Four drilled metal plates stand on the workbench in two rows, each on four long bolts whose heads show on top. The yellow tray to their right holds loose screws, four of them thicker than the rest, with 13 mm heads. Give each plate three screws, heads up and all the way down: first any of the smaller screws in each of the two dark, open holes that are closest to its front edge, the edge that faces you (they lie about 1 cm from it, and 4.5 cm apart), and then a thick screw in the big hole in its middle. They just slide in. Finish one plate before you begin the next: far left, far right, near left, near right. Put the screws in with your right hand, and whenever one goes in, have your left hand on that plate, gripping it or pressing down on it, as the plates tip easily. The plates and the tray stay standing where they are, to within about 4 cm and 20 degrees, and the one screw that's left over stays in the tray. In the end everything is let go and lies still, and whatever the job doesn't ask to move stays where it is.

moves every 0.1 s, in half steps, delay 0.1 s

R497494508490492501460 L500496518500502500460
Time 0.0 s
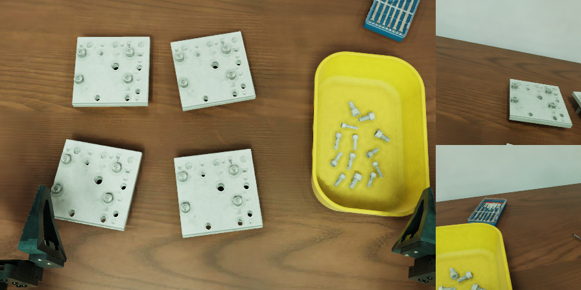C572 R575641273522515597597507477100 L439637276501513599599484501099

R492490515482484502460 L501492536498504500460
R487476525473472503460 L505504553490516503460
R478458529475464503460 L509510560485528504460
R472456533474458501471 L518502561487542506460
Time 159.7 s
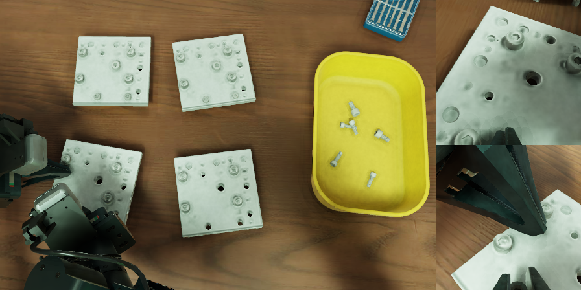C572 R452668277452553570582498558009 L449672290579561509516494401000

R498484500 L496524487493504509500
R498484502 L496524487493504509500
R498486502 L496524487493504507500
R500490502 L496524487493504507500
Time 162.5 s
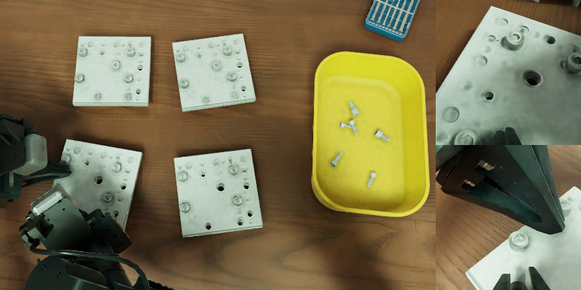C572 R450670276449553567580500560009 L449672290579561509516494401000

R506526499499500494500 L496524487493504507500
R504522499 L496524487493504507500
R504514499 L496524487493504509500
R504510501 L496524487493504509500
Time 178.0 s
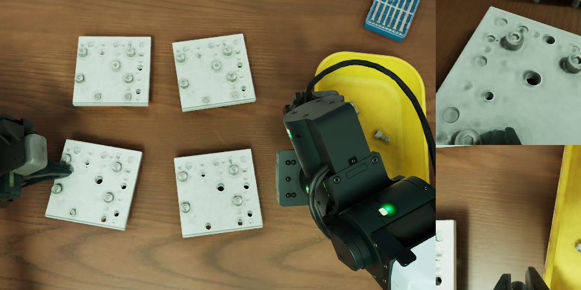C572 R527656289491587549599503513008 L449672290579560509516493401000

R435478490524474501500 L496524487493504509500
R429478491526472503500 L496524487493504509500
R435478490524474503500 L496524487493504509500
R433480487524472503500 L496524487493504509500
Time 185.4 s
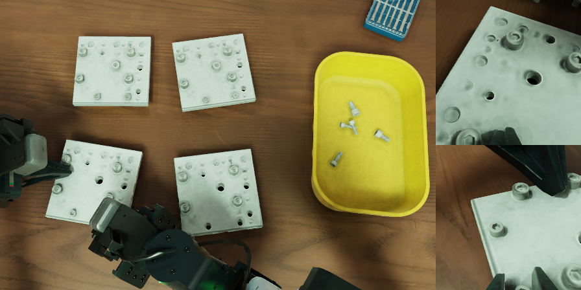C572 R462674273420542543548501588014 L449672290579560509516493401000

R489400509508502513500 L496524487493504509500
R495404507502504498500 L496524487493504509500
R508414503498506488500 L496524487493504509500
R505412507499506490500 L496524487493504509500
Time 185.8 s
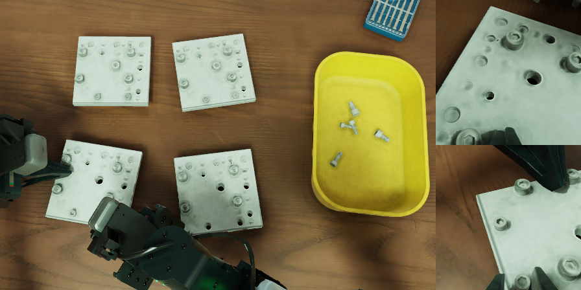C572 R465671271426554539548502588014 L449672290579560509516493401000

R496414514506506501500 L496524487493504509500
R494424517508506503500 L496524487493504509500
R496436516506506499500 L496524487493504509500
R496438516506508499500 L496524487493504509500
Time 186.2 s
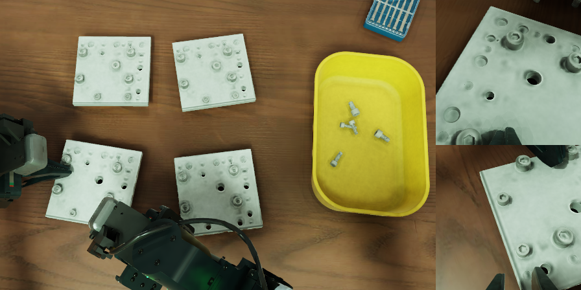C572 R470669268434566535549503587014 L449672290579560509516493401000

R489430521510508503500 L496524487493504509500
R483430524511506507500 L496524487493504509500
R485434522511506507500 L496524487493504509500
R487438521509506505500 L496524487493504509500
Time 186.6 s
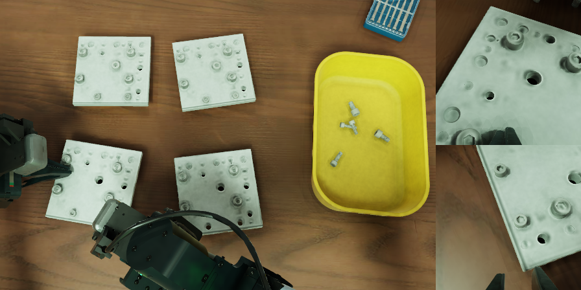C572 R473669267440573533550502587014 L449672290579560509516493401000

R487438521509506505500 L496524487493504509500
R481434524513506512500 L496524487493504509500
R474432527514504516500 L496524487493504509500
R474436527514504516500 L496524487493504509500
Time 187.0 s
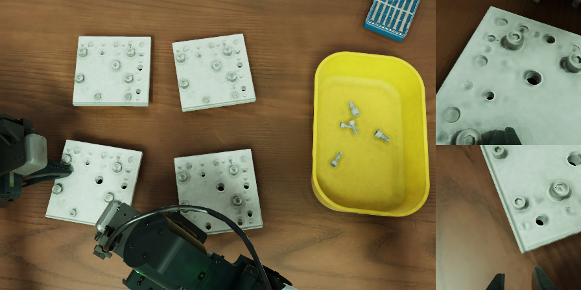C572 R474669266443576532550502586014 L449672290579560509516493401000

R474438527514504516500 L496524487493504509500
R474438527514504516500 L496524487493504509500
R474438527514504516500 L496524487493504509500
R479446524512504514500 L496524487493504509500
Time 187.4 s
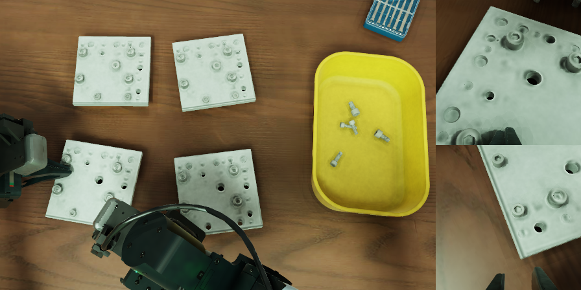C572 R473666267441574533551501586014 L449672290579560509516493401000

R488466515509504509500 L496524487493504509500
R495486507506502503500 L496524487493504509500
R499498504 L496524487493504509500
L496524487493504509500
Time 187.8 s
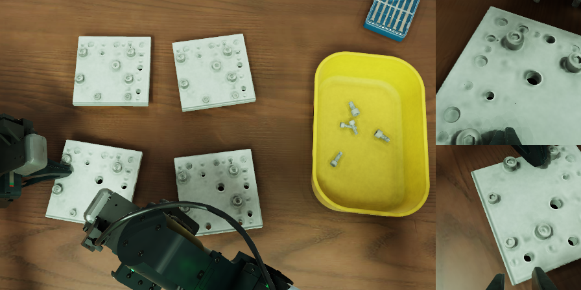C572 R471661269439570537552500585014 L449672290579560509516493401000

L496524487493504509500
L496524487493504509500
L496524487493504509500
R513480506497500496509 L496524487493504509500
R527460510493500489509 L496524487493504509500
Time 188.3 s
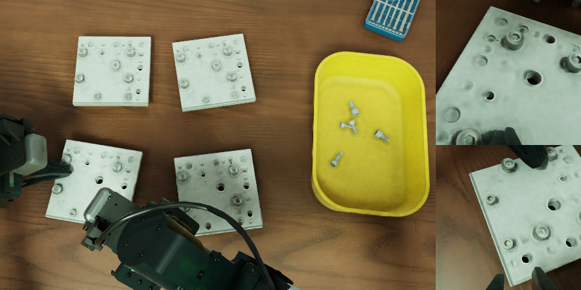C572 R472661269440571537552499585018 L449672290579560509516493401000

R548452518492498487505 L496524487493504509500
R562452534493498491500 L496524487493504509500
R572468533491496489500 L496524487493504509500
R575486528488494486500 L496524487493504509500
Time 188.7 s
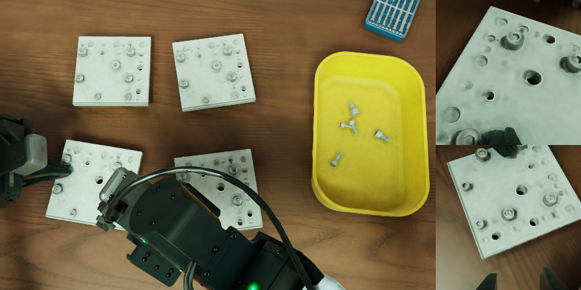C572 R482654274449578536555498584022 L449672290579560509516493401000

R573492526487492488500 L496524487493504509500
R573492526489490489500 L496524487493504509500
R549494514493490493500 L496524487493504509500
R549492514493490493500 L496524487493504509500
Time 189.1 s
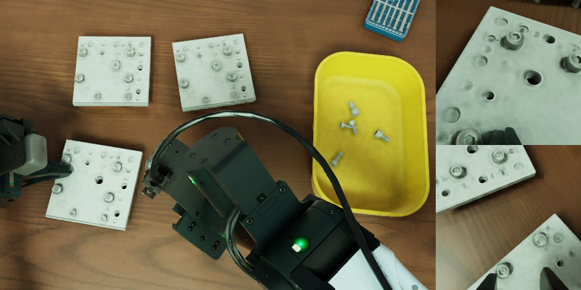C572 R495653280456584531555498583022 L449672290579560509516493401000

R558496516489490491500 L496524487493504509500
R573496526489492489500 L496524487493504509500
R550496519493492495500 L496524487493504509500
R548502516491490493500 L496524487493504509500
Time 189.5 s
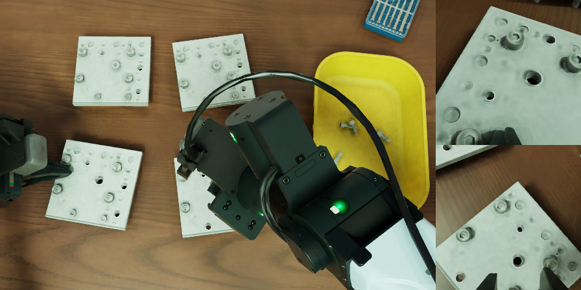C572 R507651284462588528555497584022 L449672290579560509516493401000

R558508516487490490500 L496524487493504509500
R573510526485492488500 L496524487493504509500
R552514517487492492500 L496524487493504509500
R551516515487490492500 L496524487493504509500
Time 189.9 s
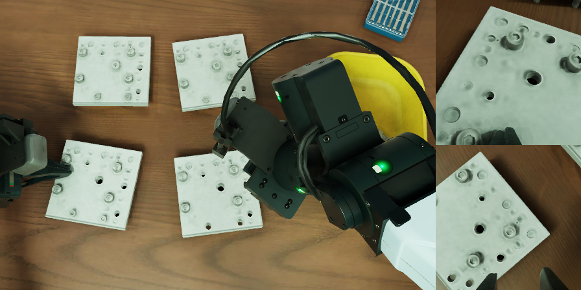C572 R517650289468591525555497583022 L449672290579560509516493401000

R558516516485490490500 L496524487493504509500
R573516526483494488500 L496524487493504509500
R552516517487494492500 L496524487493504509500
R552518517489492491500 L496524487493504509500
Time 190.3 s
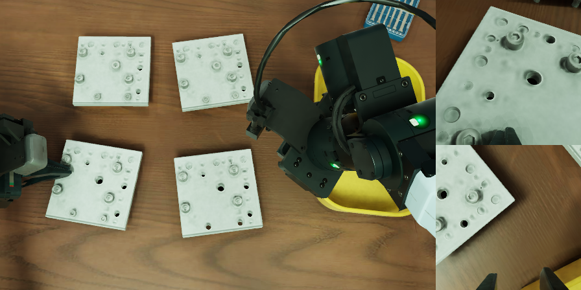C572 R529650293474595520554497584022 L449672290579560509516493401000

R562520516485492488500 L496524487493504509500
R580522524484494486500 L496524487493504509500
R560522518487496490500 L496524487493504509500
R560522518487494488500 L496524487493504509500
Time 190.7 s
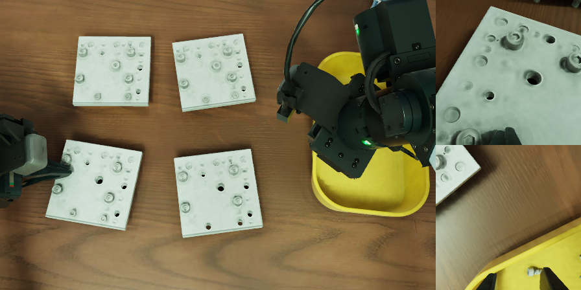C572 R538650297479597516554498584022 L449672290579560509516493401000

R566522517485494488500 L496524487493504509500
R584526525484496484500 L496524487493504509500
R564526516485496488500 L496524487493504509500
R563534514485496488500 L496524487493504509500
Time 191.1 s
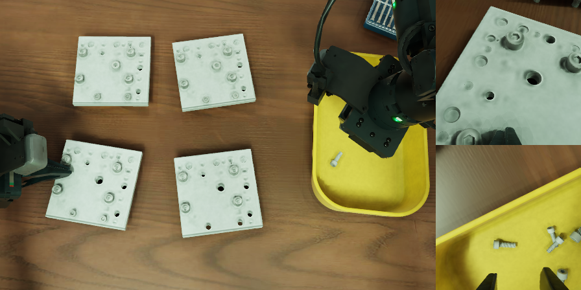C572 R549651302486598512553497585022 L449672290579560509516493401000

R567538515483496488500 L496524487493504509500
R582544521482498484500 L496524487493504509500
R561538510483498488500 L496524487493504509500
R550554504483496488500 L496524487493504509500
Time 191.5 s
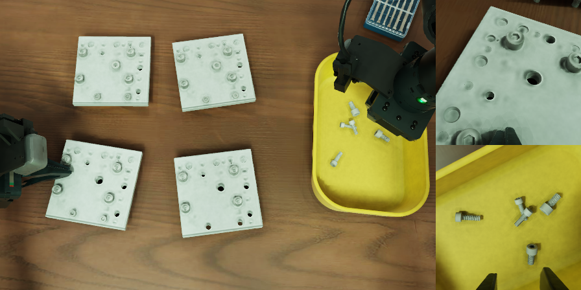C572 R560654307494600508552496585022 L449672290579560509516493401000

R540566501481496488500 L496524487493504509500
R540576499480498485500 L496524487493504509500
R533564496483500488500 L496524487493504509500
R525554495487500490500 L496524487493504509500
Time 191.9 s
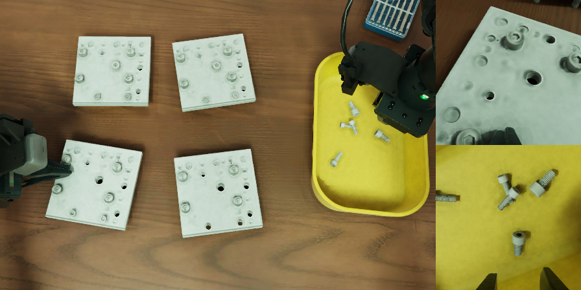C572 R564662308501600502551498586022 L449672290579560509516493401000

R517552492489500493500 L496524487493504509500
R513556490487500494500 L496524487493504509500
R512558481483502494500 L496524487493504509500
R509556477482502496500 L496524487493504509500
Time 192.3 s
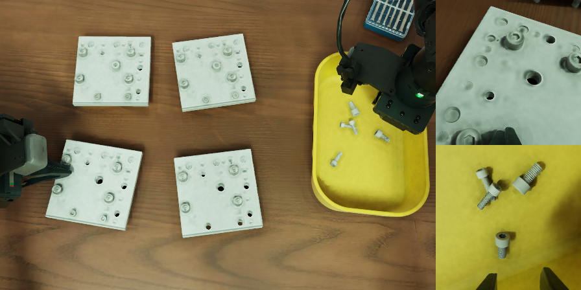C572 R566665310505600502551496586022 L449672290579560509516493401000

R507554479484500496500 L496524487493504509500
R503546476484500498500 L496524487493504509500
R502550472484500498500 L496524487493504509500
R500552472484500500500 L496524487493504509500
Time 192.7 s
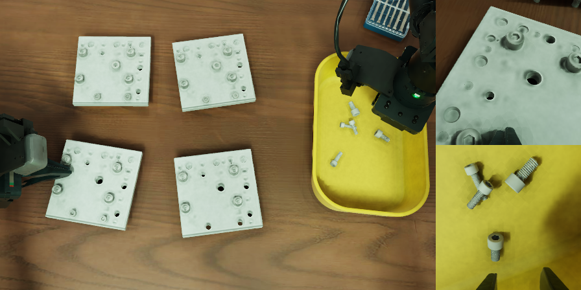C572 R567667311507600502551495586022 L449672290579560509516493401000

R500554472484500500500 L496524487493504509500
R500550472484502502500 L496524487493504509500
R500546470484502502500 L496524487493504509500
R498542469484502502500 L496524487493504509500
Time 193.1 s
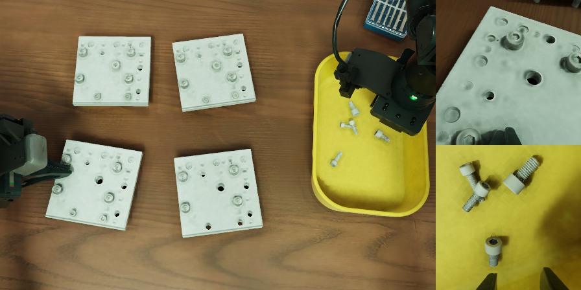C572 R567669311507600502551495586022 L449672290579560509516493401000

R498540471484500502500 L496524487493504509500
R498540471484500502500 L496524487493504509500
R498538471486502502500 L496524487493504509500
R497530473488500500500 L496524487493504509500
R498516486494500501500 L496524487493504509500
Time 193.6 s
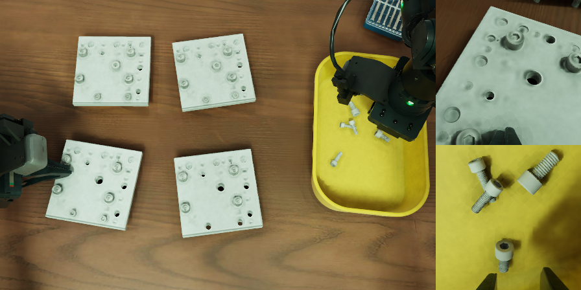C572 R567673308507600496551500586022 L449672290579560509516493401000

R499506496 L496524487493504509500
L496524487493504509500
L496524487493504509500
L496524487493504509500
L496524487493504509500
L496524487493504509500
L496524487493504509500
R498508504 L496524487493504509500
R497518508500502502500 L496524487493504509500
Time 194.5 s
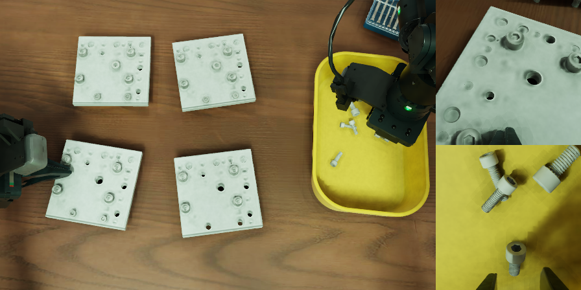C572 R567674308507600495551500586023 L449672290579560509516493401000

R495524505498502504500 L496524487493504509500
R496524503 L496524487493504509500
R494516503 L496524487493504509500
R494514501498500504500 L496524487493504509500
